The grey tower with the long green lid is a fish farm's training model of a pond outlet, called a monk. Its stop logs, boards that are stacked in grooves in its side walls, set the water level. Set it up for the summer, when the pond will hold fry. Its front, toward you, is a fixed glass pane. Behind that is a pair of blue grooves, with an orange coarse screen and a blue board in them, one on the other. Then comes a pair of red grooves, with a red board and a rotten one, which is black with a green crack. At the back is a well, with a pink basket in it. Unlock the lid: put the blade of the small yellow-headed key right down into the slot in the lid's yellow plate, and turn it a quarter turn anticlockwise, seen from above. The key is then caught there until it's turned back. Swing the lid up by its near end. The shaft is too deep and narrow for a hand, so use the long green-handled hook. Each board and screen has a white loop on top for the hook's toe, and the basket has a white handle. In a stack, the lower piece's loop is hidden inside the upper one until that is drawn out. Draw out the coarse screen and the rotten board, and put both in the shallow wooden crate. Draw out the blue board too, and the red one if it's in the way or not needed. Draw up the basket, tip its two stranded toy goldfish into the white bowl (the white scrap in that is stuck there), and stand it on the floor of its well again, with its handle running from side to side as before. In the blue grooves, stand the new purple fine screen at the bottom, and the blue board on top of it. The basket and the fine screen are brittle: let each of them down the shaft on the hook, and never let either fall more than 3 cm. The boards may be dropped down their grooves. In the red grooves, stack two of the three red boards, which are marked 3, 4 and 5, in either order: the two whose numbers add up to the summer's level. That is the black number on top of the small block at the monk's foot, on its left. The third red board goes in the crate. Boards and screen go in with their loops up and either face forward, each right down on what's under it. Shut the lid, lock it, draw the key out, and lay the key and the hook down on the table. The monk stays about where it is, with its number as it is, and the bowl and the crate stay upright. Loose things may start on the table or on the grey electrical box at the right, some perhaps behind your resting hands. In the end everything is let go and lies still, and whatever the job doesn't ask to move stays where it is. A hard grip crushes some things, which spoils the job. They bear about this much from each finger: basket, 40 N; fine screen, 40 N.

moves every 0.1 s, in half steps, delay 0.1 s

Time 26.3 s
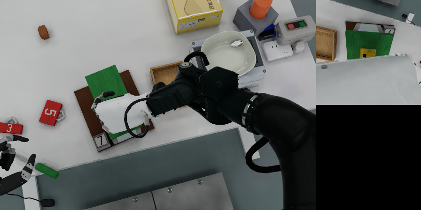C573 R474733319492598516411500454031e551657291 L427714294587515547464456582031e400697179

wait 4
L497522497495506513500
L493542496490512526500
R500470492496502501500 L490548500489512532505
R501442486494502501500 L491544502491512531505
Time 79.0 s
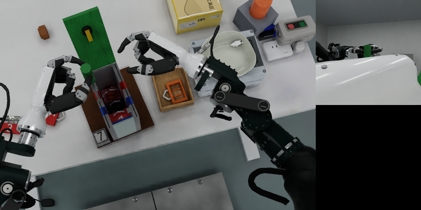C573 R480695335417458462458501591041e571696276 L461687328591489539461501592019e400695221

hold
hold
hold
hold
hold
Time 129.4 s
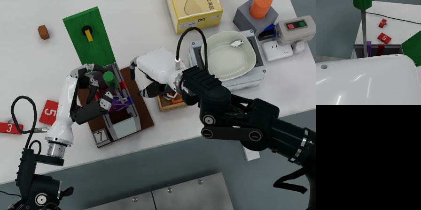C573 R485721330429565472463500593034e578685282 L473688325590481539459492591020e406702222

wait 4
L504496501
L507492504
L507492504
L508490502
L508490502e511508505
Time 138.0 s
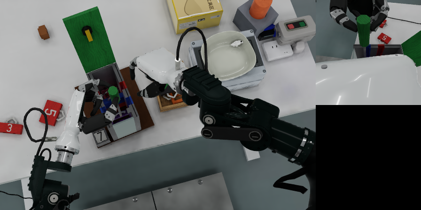C573 R485721330429565472463500593034e578685282 L472711325590488541458494591020e413710216

L500514500
L500514500
L500514500
L500516498
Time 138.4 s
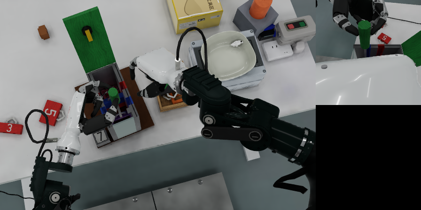C573 R485721330429565472463500593034e578685282 L472714325590487541458494591020e414711215

L502516498
L500510500
L500504500
hold
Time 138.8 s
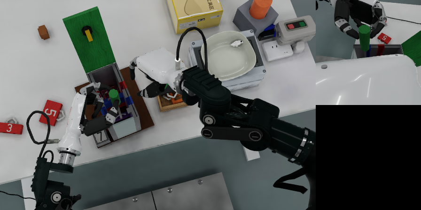C573 R485721330429565472463500593034e578685282 L472716325590488541458494591020e414712215

hold
L500506500
L500510500
L500512500
L500512498
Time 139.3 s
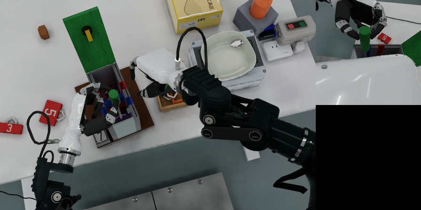C573 R485721330429565472463500593034e578685282 L472717325590487541458493590020e415712215

L500510498
L502510498
L502510500
L502510500
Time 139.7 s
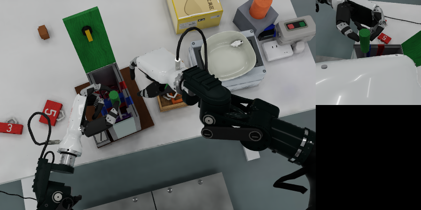C573 R485721330429565472463500593034e578685282 L472719325590487541458494591020e415712215

L500510500
L500500500
L500500500500500500490
hold
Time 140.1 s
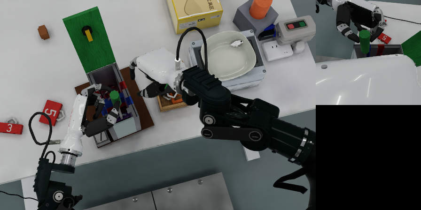C573 R485721330429565472463500593034e578685282 L472719325590487541458493591020e416712215

hold
L498498500
L496492499498498502490
L496494499
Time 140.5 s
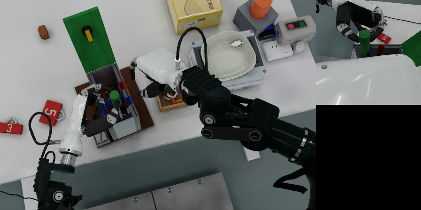C573 R485721330429565472463500593035e578685282 L472718325590487541458494591020e415712215

L496496499
L501500488
L508500475
L508504475
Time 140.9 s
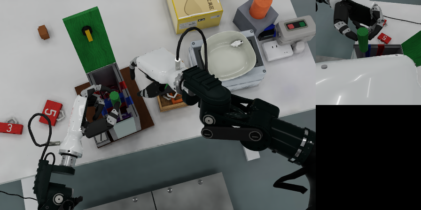C573 R485721330429565472463500593035e578685282 L472717323590487542457493590020e415712214

L504502482
L499488494
L498476498
L498442500
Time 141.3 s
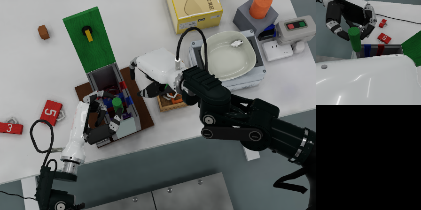C573 R485721330429565472463500593035e578685282 L474717320590488542458494590020e414712212

L496416501e486488507
L495400503e487486513
L498402502
L500400500
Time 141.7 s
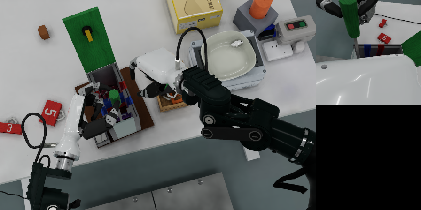C573 R485721330429565472463500593035e578685282 L473701321590488542457495590020e411710214

L500398500
L498436502
L498474502
hold
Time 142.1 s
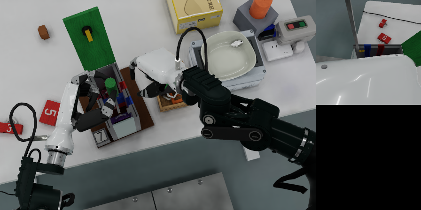C573 R485721330429565472463500593035e578685282 L474686321590488542457494590020e409706219

hold
L486498528
L473500556498500498490
L473496558
L486524534
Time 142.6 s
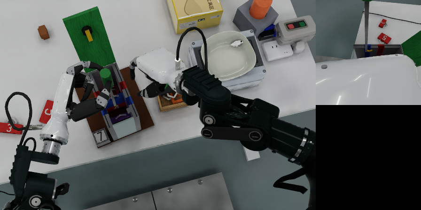C573 R485721330429565472463500593035e578685282 L470687327590488542458495590020e409705221

L494554517
L498556508
L502558502
L502566500
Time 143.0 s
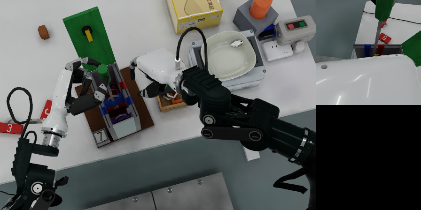C573 R485721330429565472463500593035e578685282 L468695331590487542457494590020e411706222

L502580498
L502562498
L504544499
L502522498
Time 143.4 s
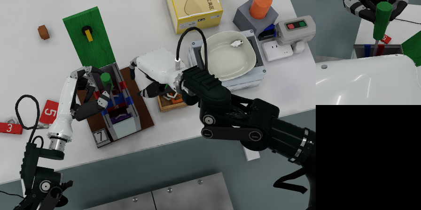C573 R485721330429565472463500593035e578685282 L468707331590487542457494590020e414710219

L503510497
L501502506
L497502516
L493500521
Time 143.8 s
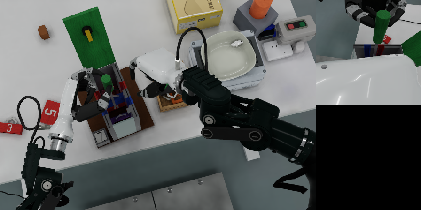C573 R485721330429565472463500593035e578685282 L468709332590488542457495590020e414710219

L491496523
L497486516
L501476506
L502446500
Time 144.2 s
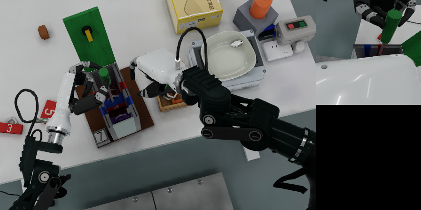C573 R485721330429565472463500593035e578685282 L467708335590488542457495590020e415709222

L500420500
L500402500
L500402500
L498402502
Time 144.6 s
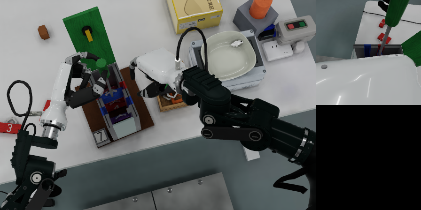C573 R485721330429565472463500593035e578685282 L467694335590488542457496590020e412705225

L498402500
L505424485
L512448472
L513476468
